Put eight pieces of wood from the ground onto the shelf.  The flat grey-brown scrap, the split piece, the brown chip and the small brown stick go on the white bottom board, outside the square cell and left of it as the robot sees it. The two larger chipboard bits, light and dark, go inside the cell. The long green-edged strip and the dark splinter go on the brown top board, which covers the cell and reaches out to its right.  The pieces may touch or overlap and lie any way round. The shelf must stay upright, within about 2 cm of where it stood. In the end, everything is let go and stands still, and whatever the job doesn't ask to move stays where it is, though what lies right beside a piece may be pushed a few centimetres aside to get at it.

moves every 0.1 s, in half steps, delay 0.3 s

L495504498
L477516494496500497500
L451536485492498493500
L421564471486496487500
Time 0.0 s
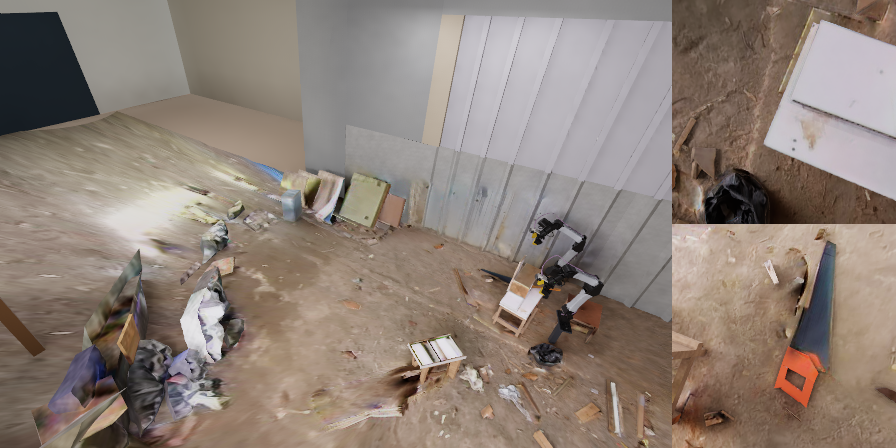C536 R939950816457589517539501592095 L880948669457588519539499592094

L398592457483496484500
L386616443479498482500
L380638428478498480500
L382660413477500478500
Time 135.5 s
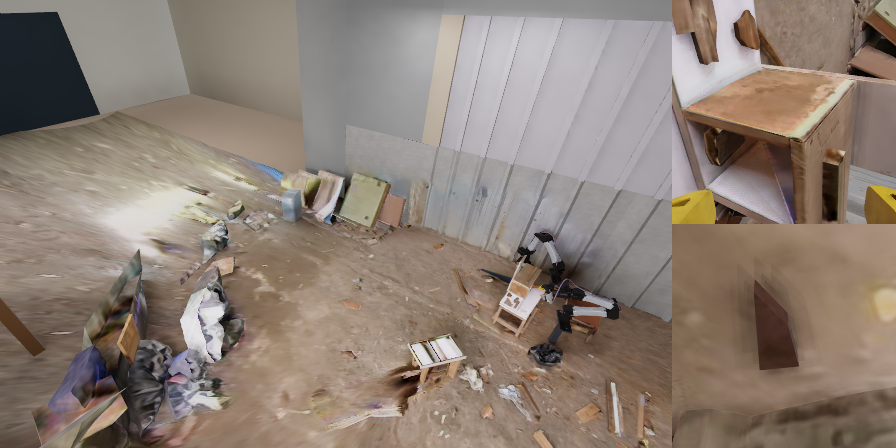C536 R984999863529594517445502583094 L904980690440549563468413537059

R497498504
R497498504
R498498505
R498500505
R497498504
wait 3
R503508505503500501492
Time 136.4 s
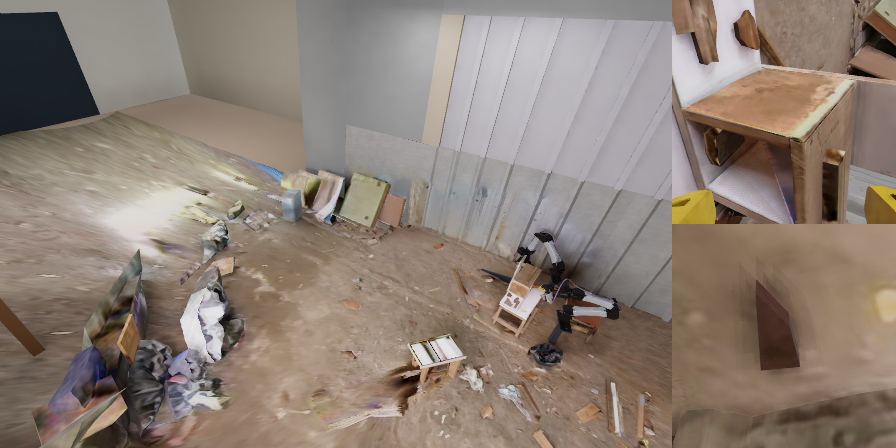C536 R984999863529594517445502583094 L904980690440549563468413537059

R507516512505498502492
R517532516505498502478
R525544518505496502482
R529550521505496502474
R526552523505494502483
R516548526506494503485
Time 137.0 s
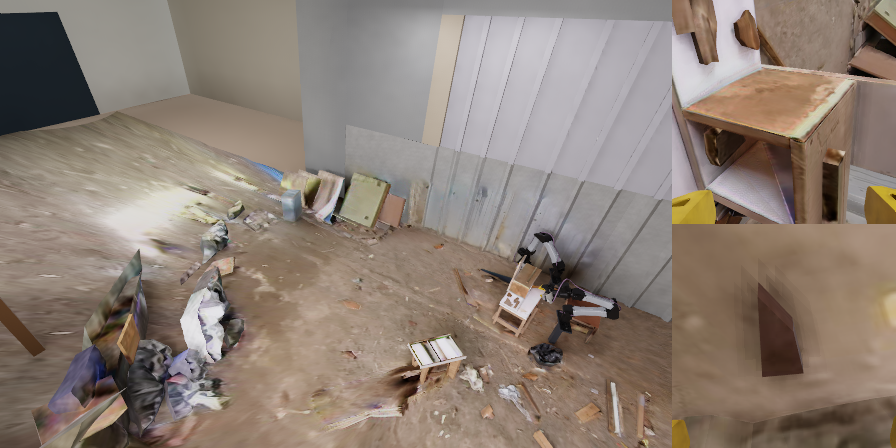C536 R986999864529594517445502583075 L904980690440549563468413537059

R509544525506494503493
R501536520506496503500
R497532515506496503500
R498526508504498503500
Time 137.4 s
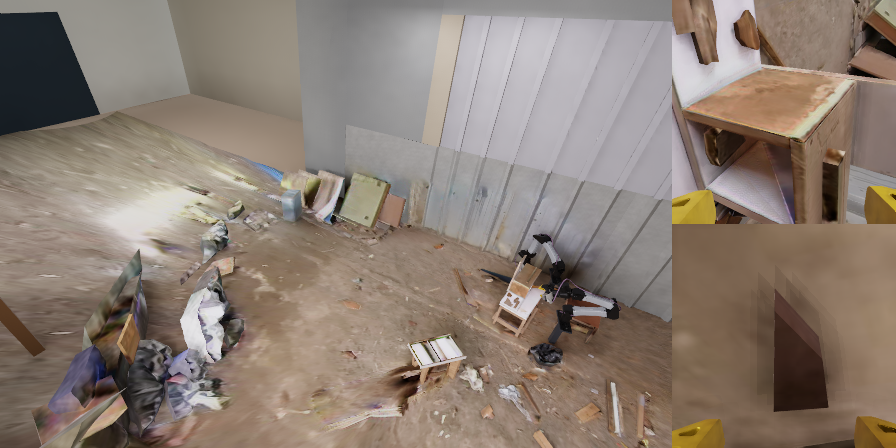C536 R991999865530594517444503583050 L904980690440549563468413537059

R496522502501498502500
R496512502
R498510501
R497510499
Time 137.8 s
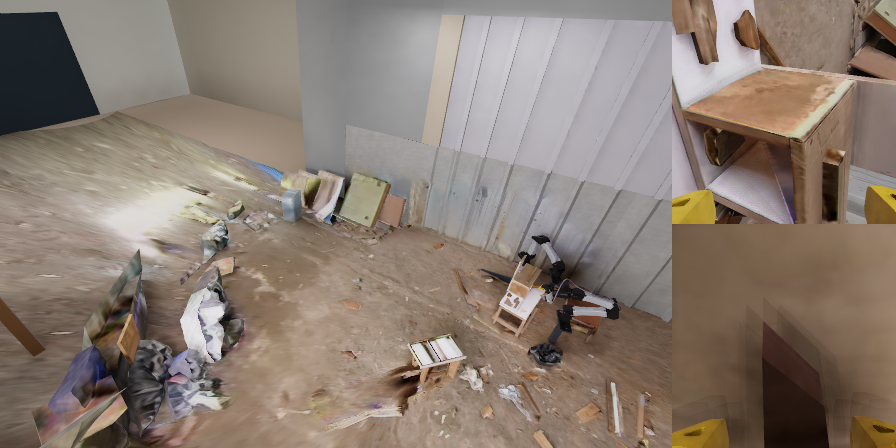C536 R992999866530594518443502582048 L904980690440549563468413537059

R497510499
R497510499
R497510499500500504495
R497510499500500504495
R497510499
R498508501
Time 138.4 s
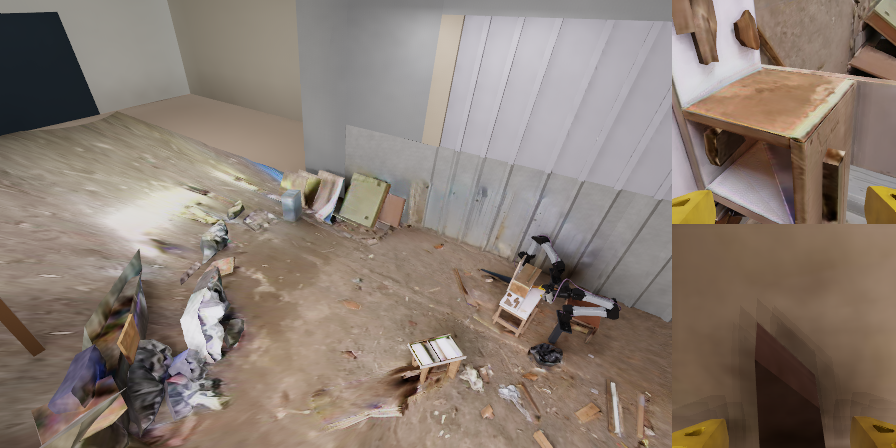C536 R992999866530594518443502582047 L904980690440549563468413537059

R498508501
R496508502
R498508501502500504460
R497508499502500504460
R494508501503500505476
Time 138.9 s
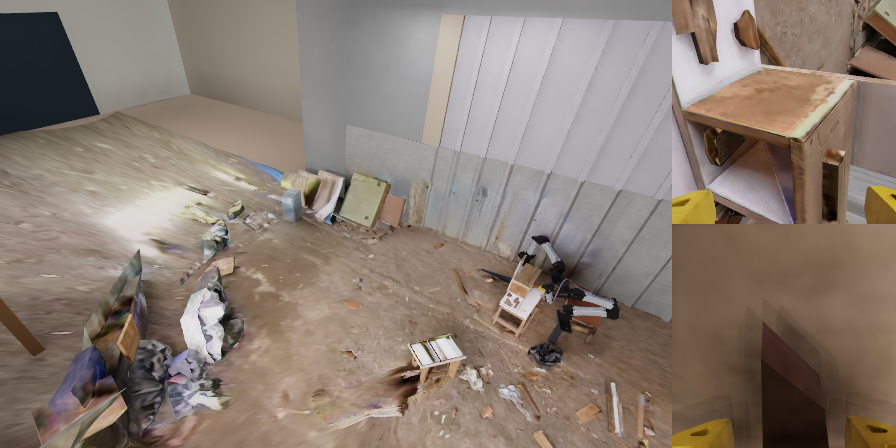C536 R992999866530594518442503582044 L904980690440549563468413537059

R494508501503500505476
R494508501503500505476
R494494501
R494478501
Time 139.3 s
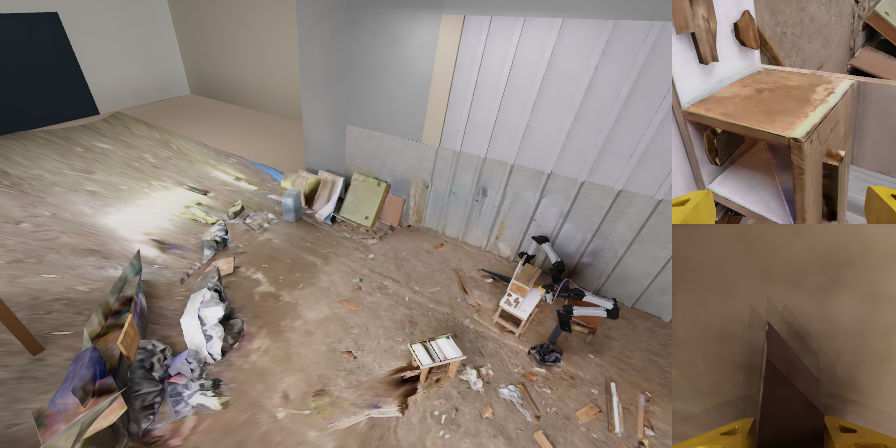C536 R992999865531593517442504582025 L904980690440549563468413537059

R494450501
R493420504
R494382510
R494354523506500503490
R494384523
R498430510
